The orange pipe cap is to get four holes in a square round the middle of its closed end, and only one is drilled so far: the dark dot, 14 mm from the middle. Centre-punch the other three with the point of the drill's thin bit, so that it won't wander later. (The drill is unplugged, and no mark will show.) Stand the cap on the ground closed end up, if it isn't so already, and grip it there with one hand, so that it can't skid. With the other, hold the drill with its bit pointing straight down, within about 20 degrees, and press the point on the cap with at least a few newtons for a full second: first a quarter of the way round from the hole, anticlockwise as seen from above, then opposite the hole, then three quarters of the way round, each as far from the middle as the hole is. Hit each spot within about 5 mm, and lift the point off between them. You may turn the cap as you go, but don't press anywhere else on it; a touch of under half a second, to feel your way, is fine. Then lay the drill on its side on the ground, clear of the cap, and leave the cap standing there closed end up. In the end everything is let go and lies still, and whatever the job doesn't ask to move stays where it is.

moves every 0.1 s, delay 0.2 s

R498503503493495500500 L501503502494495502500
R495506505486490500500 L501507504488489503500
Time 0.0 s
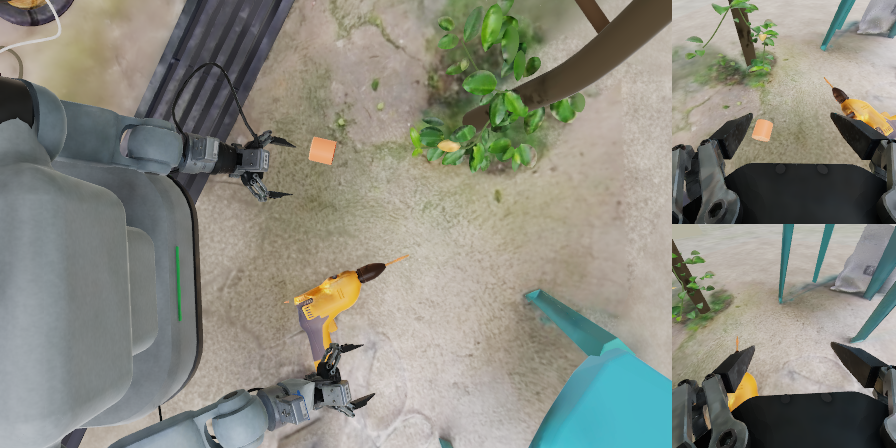C586 R521766198581556517521500402102e375711153 L482767303581558496493503400101e336692317

R494506507484487500500 L502507506486487503500
R495505509485487501500 L501509507486487504500e505507499
R495505509484487501500 L502509508486486503500e506506506
R495505510484487500500e524492476 L502509506487487503500
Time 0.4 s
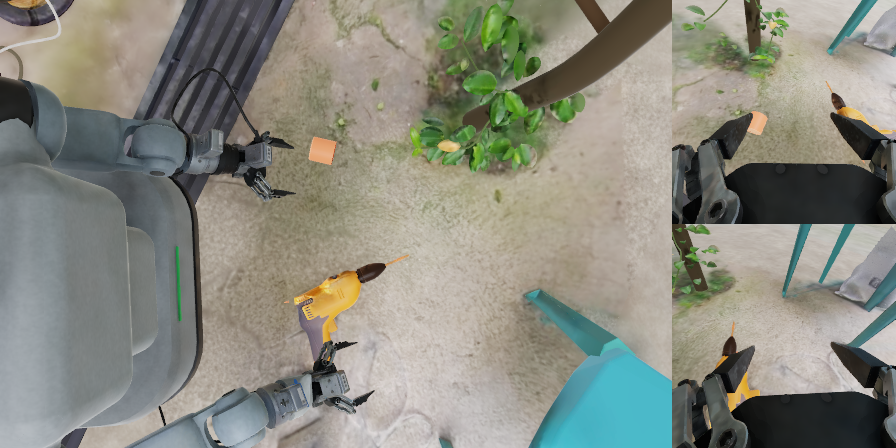C586 R519769199578560517534482408102e380709146 L482770304579562497508486401101e336695310

R494505510485487500500e526490476 L501509505486487504500
R494505509484487500500 L502507507487486503500e506508496
R495504509485486500500 L503507508487486503500e506506503
R494504510486486501500 L501508505487487503500
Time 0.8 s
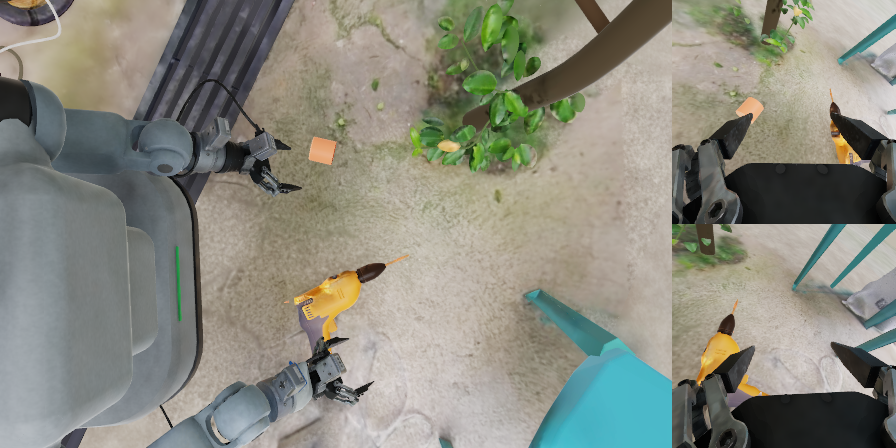C586 R516772202574565516550463422102e389706136 L482774306575566499528467410101e338698307

R495504508485486500500 L502507506488486503500
R494504510486485500500 L501508507487485503500e507508495
R494505509485485501500 L502507507487485503500e507507504
R494505507485487502500e473526538 L502508507489486503500
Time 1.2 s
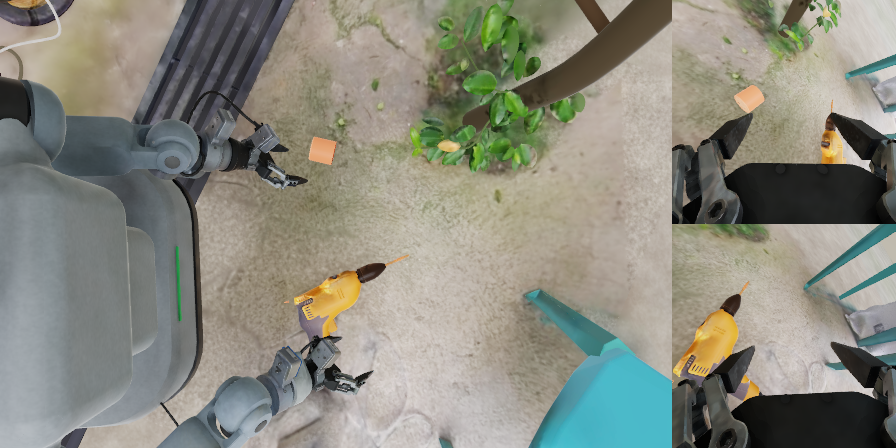C586 R514774205571569516564448443102e396704132 L483777308572569501547452426101e341701303

R492506505486488502500e489515522 L503507505488485502500
R494505504487487501500 L502507507488485502500e507507497
R495504507487485501500 L501507508488485502500e507506506
R495504508486485501500e517499495 L501508507489485503500
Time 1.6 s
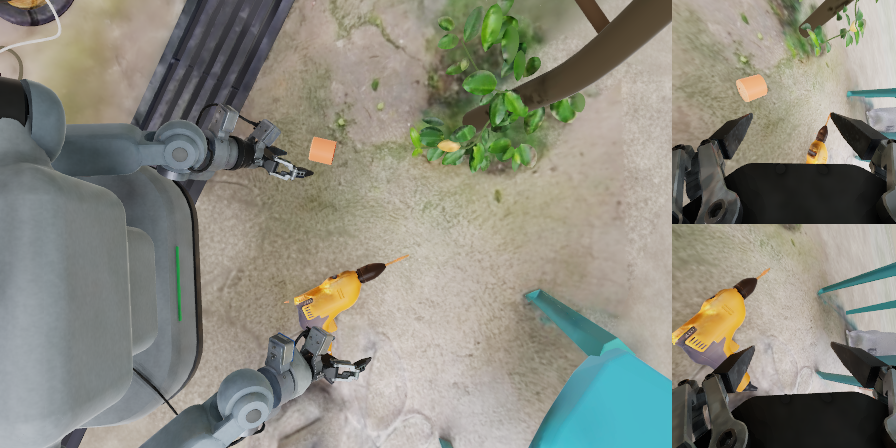C586 R512776208566574515574440470102e393709139 L484780310569573503563443448101e344704299

R495504509487484501500e512502500 L502508506488484503500
R493504511489484501500 L503507506488484502500e509507501
R495504507487484501500 L502507508489484502500e507506509
R495505507487484501500e514502501 L501509506490485502500
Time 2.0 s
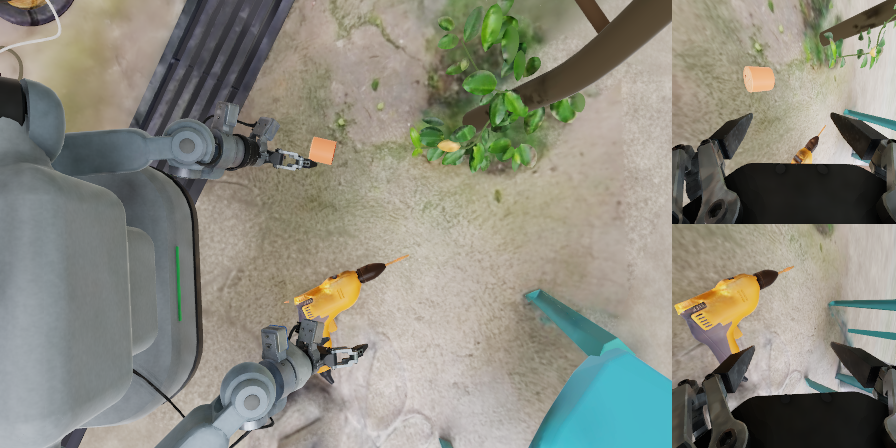C586 R509778211561578515579438499102e399709136 L484783312564576505575439475101e347707297

R496504508488484501500e507505506 L502509505489484501500
R493506507488485502500 L501509506489483502500e509507501
R495505507488484501500 L501509508490483502500e508506510
R495506507489483501500e513501501 L502509505490485502500
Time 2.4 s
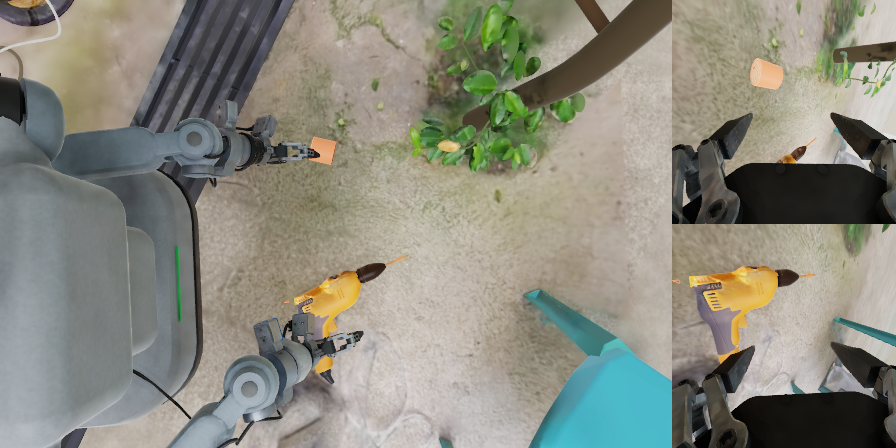C586 R507780213556582513577442528102e405709135 L485786314561579507579439503101e350710295

R495507506489483501500e511501502 L501510504490484502500
R494507507489483502500 L502509507490483501500e510507500
R495507507489483502500 L502510506490482501500e509506508
R496506506489483501500 L501512507491483502500
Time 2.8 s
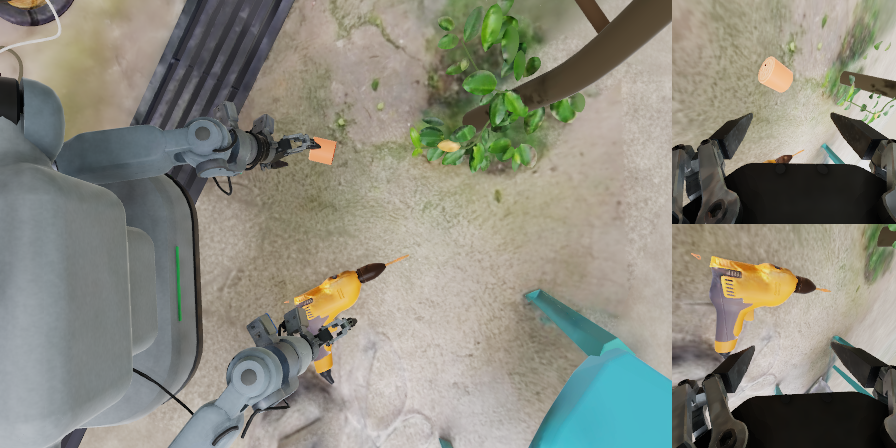C586 R504783216551585513568451555102e411709135 L485790316557582509577444531101e354713293

R495507505489483501500 L502512503490483501500
R495508505490482502500 L501511506491483501500e511507498
R495509505490482502500 L501512507491483501500e510506506
R496509505490482501500 L502512507492483501500
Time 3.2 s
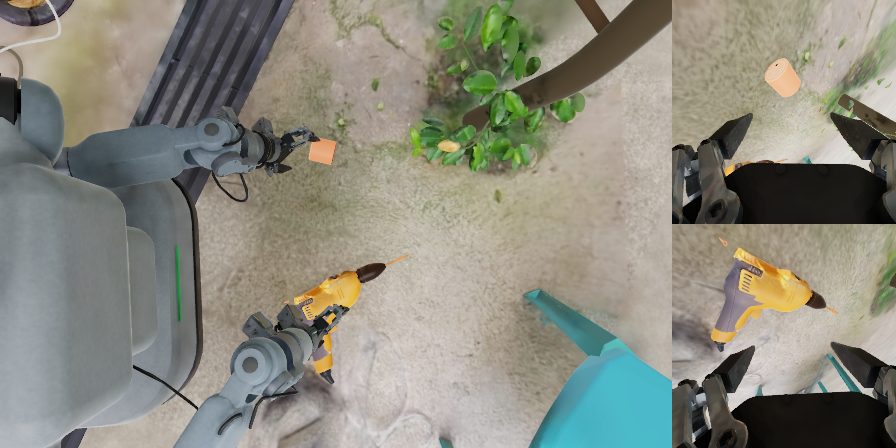C586 R502785219546588512552462577102e419708135 L486794318552585511566452557101e359716292

R495510506491482502500 L502514505492482501500
R495510506491482502500 L502514506492482501500e512506502
R496510506491482501500 L501514507492482501500e511506507
R495511507491482502500 L501515507492482501500
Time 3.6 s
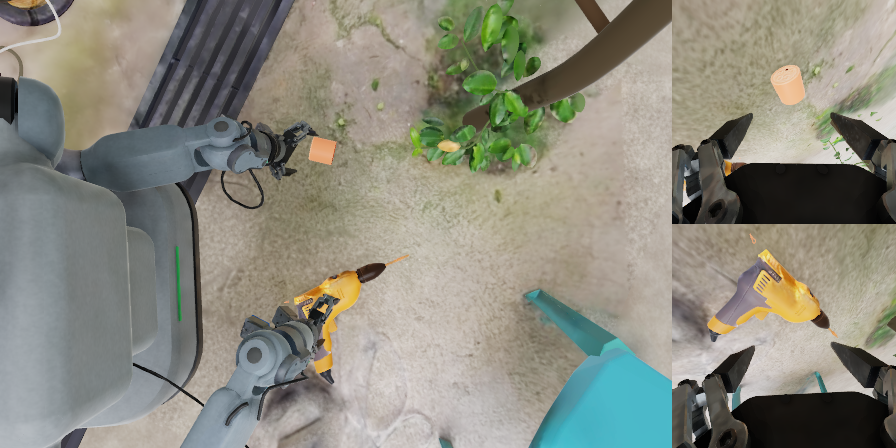C586 R500789221540591511531475592102e426708136 L486799320548587513549461578101e363718290

R494511506491482502500 L501515505492482501500
R496511506492482502500 L501515506492482501500e512506502
R495513506492481502500 L501509505496490501500
R496514506493481502500 L500503503
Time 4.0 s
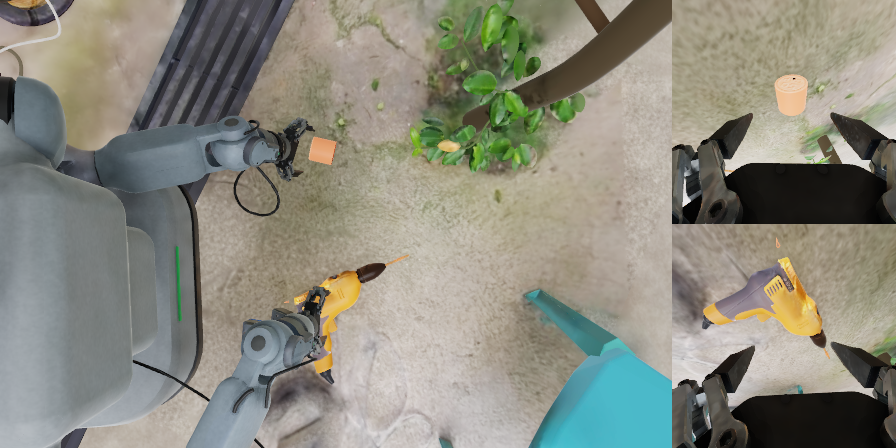C586 R497794224534593510506488599102e432707138 L487805322543589514527473592101e367720291

R495515507493481502500
R496515506493481502500 Le497499512
R495514506494483502500 Le497499513
R497512504495486502500e525490504 L499501501
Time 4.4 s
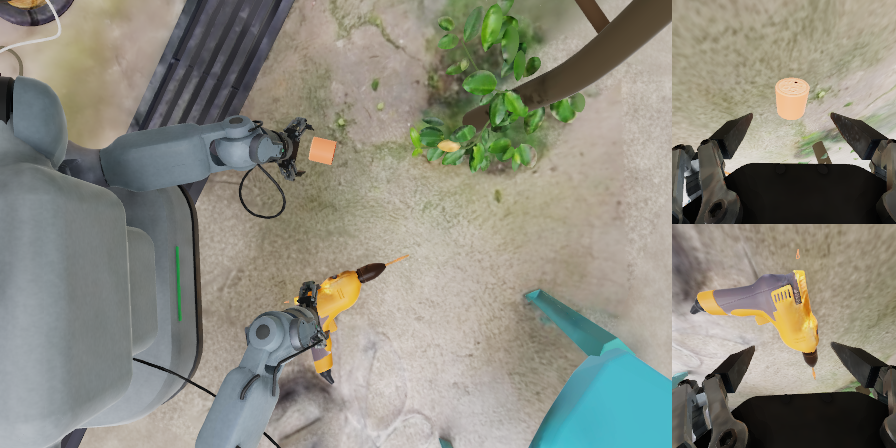C586 R495799227528595509478498598102e439707140 L487806323542590514522475594101e369721292

R497510504496488502500e528488503
R501505501497493500500
R500505501498494500500
R498506503498493501500e518491503
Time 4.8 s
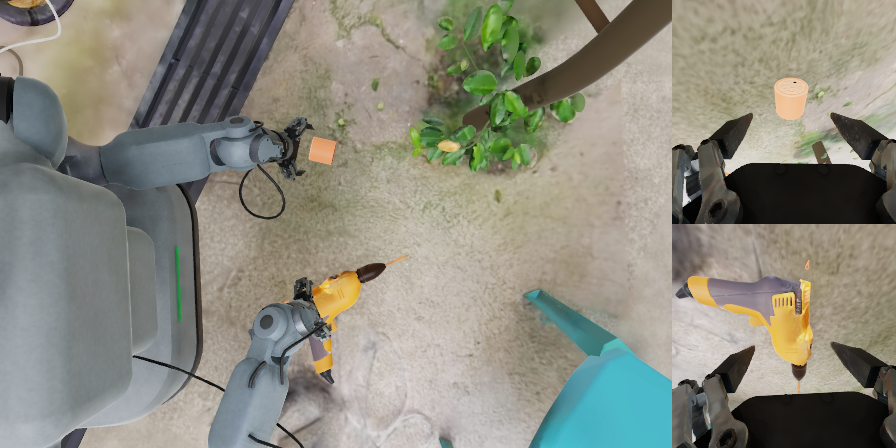C586 R493803228524597508461502592102e446704142 L487806323542590515522474594101e369721294

R498506503497492501500e524488505
R500505502497491500500
R498506502497492501500
R499504501498496501500e513494504
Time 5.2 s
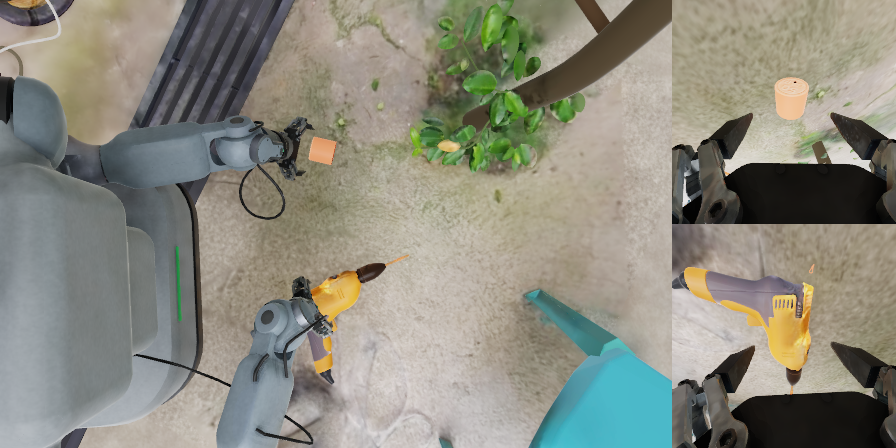C586 R492806229523597507451505587102e453701143 L487806323542590515522474594101e369721294

Re510494502
R502500499
hold
hold
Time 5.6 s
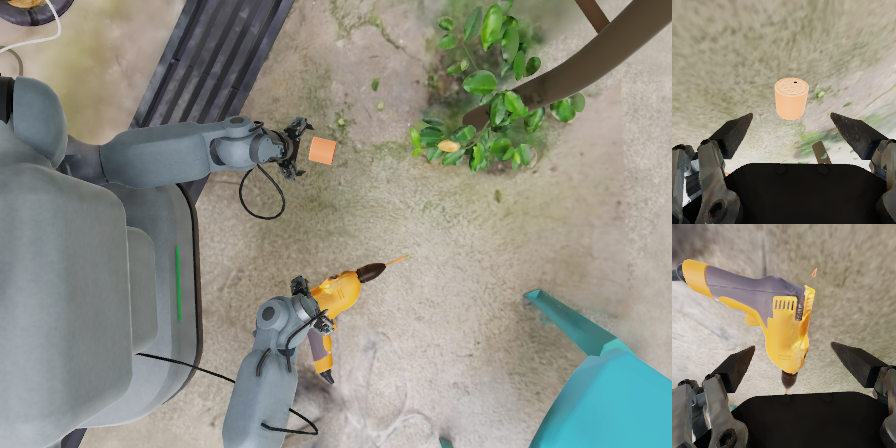C586 R492807230521598506447506584102e457700145 L487806323542590515522474594101e369721294

R503513499 L505513504
R505525498 L511527507
R504527495 L512528508500501500500
R503526496e513497510 L510523506e513505513
R504523499e515496512 L509519505e511504514
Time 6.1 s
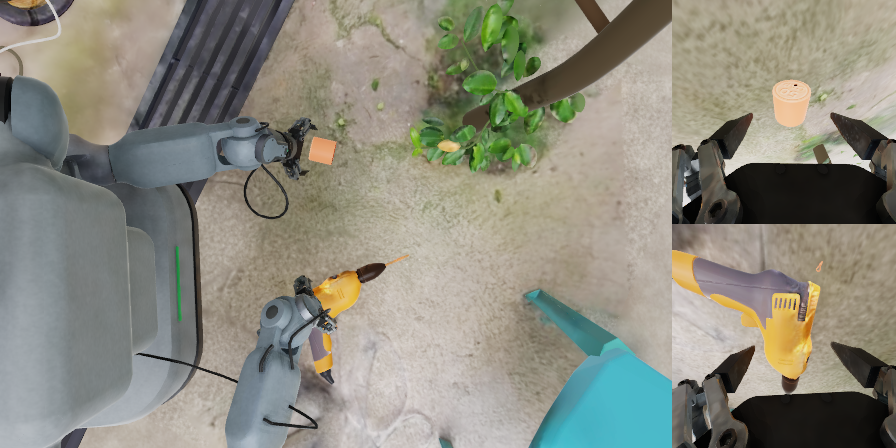C586 R494813230522597507447506584102e458700146 L489813324542590514523474594101e372722295

R506517499 L507515503
R505513498 L507512500
R503510500 L507510502
R502509500e508497506 L507509502
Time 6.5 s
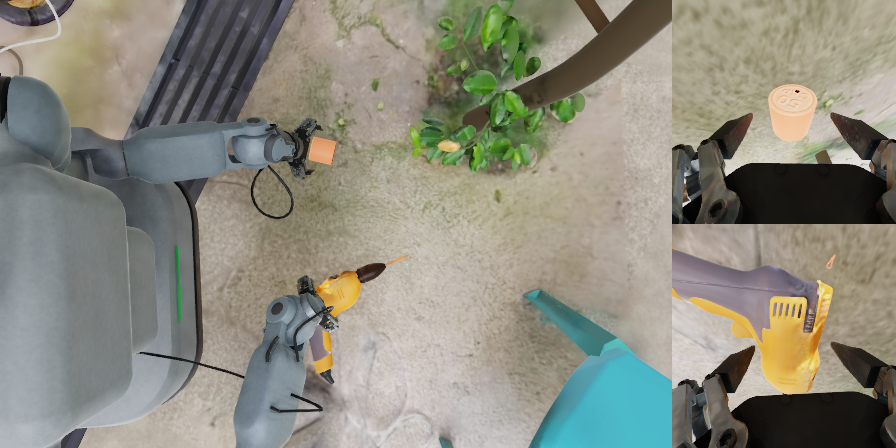C586 R495821229521598506447506585102e461700150 L492820326542590514523474594101e376724298

R500507500e509495505 L505507501
R502506499 L503503501e502500507
R502506500 Le500500507
R502507501
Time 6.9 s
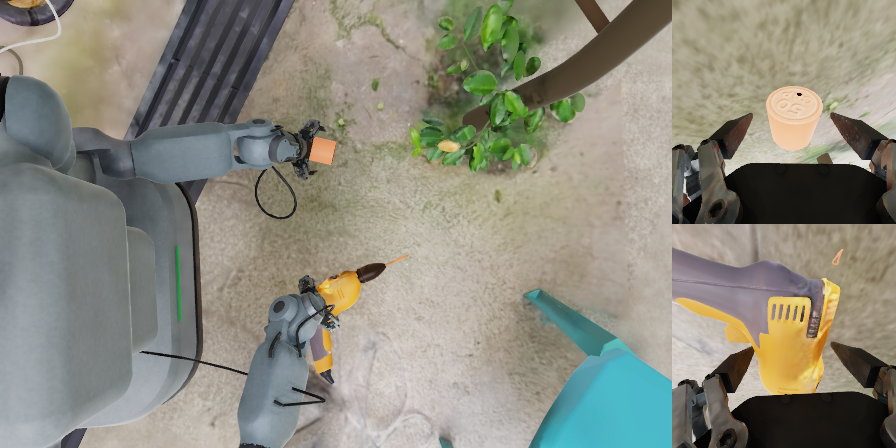C586 R495824229521598506447506585102e463700152 L494823327542590514523475594101e379725299

R502508501
R500506500
R499503499500499500460e505497502 L500499500500500500460
R499501500500499500460e505496501 L500499500500500500460
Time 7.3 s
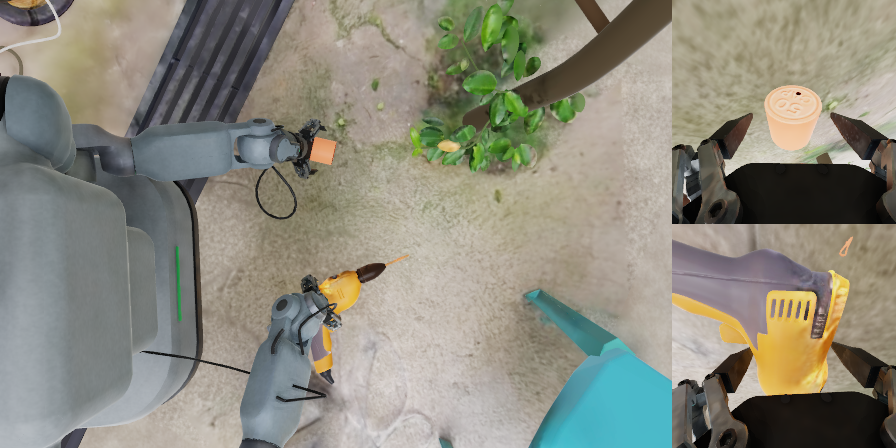C586 R497826230521598506447506585102e464701154 L494823327542590514523474594101e379725300

R498500501500500500460 L501500500500500500460
R498501498500500500460 L501500500500500500460
R498501498500500500460 L500500500500500500460
R498501498500500500460 L500500500500500500460
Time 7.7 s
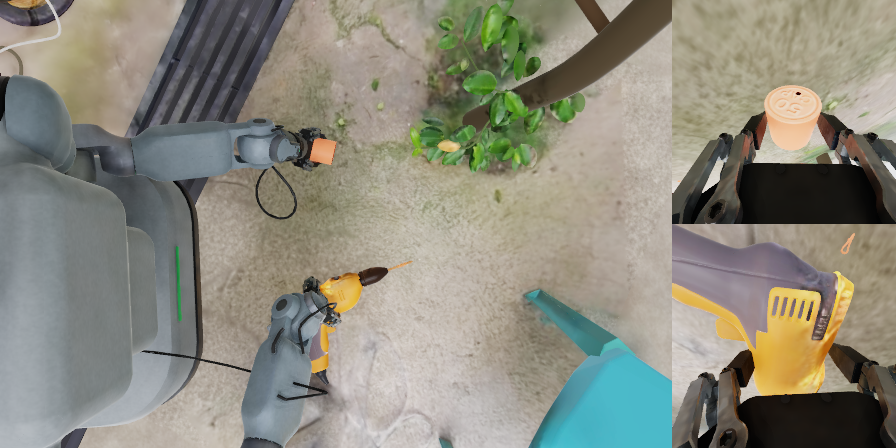C586 R497827230522597507447506584087e465700154 L494823327542590514523474594061e379725300

R498501498 L500500500500500500460
R498501498 L500500500500500500460
R498501498
R499501499
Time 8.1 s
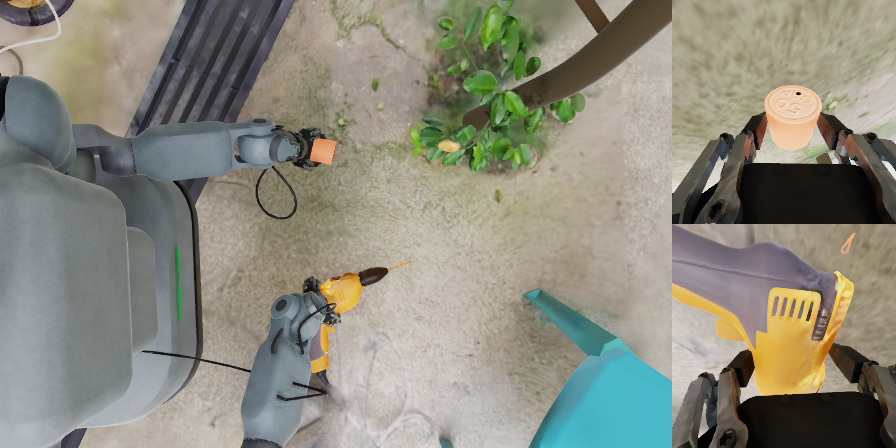C586 R497827230522597507447506584087e465700154 L494823327542590514523474594061e379725300

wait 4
R499499499 L500490499501501500490
R499498499 L501481499501503499490
R499495499 L504479498505509498490
R501491501 L504482499508513498490
R504484504501501500490 L504490494509516498490
R508477508503502499490 L505495494510516498490
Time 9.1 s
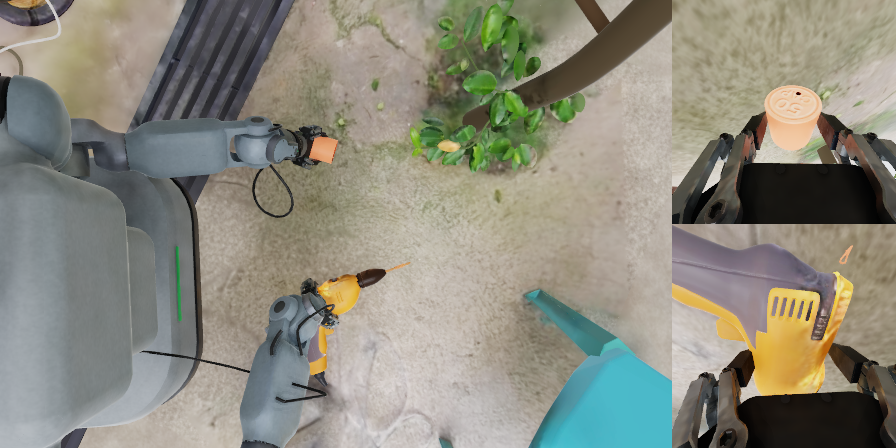C586 R495826229521598506447507584087e464699153 L495817327544588515530469590061e376724304

R515468514506503498490e509485490 L504499494510516498490
R521462518508505498490e510482489 L504499494510517498490
R523459520510507499490 L502500496511516499490
R522458521512509500490 L503500495511516499490
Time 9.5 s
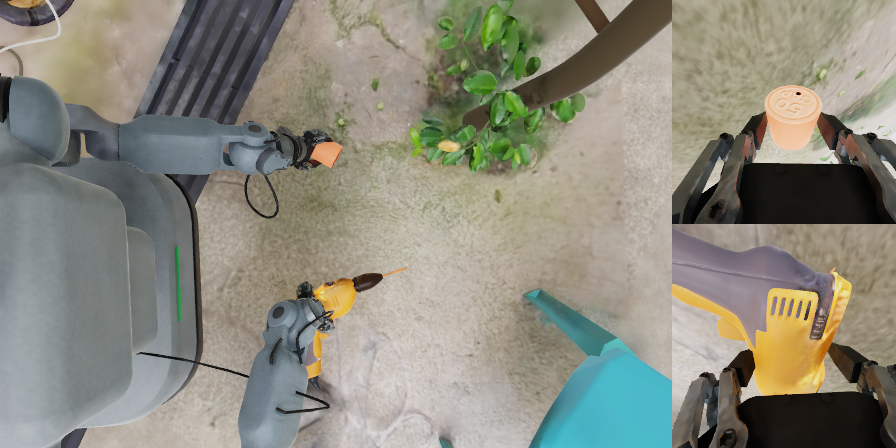C586 R493821228518598507449503586087e465696149 L497815325551584516548456576061e373721311

R524458524514511500490 L504500493511516499490
R525458527515512501490 L503500495511515499490
R524459528516512502490 L503501494511515499490
R525459528516512502490 L503500495512515499490
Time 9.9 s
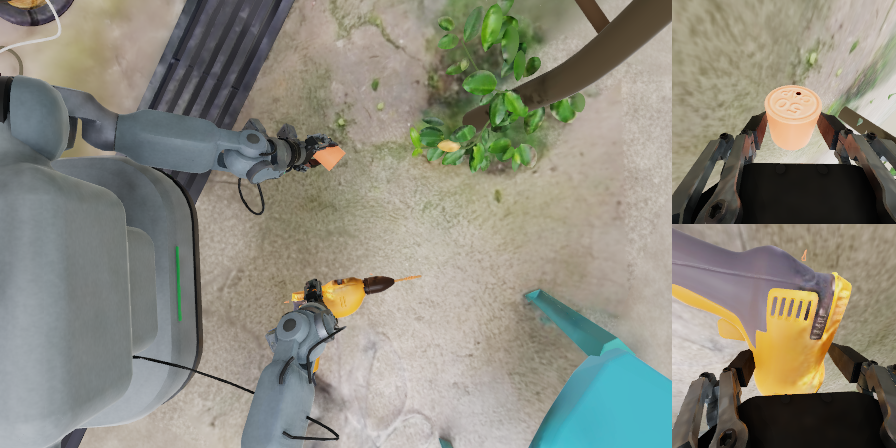C586 R497809231516597518462489592087e464691142 L499814323557580518562444555061e373719319

R525460528516513502490 L503500494512515499490
R524460528516513503490 L505499494512515498490
R521461529516512504490 L505500495512515498490e501498505
R520462529516512504490 L504500495513514499490e501499503
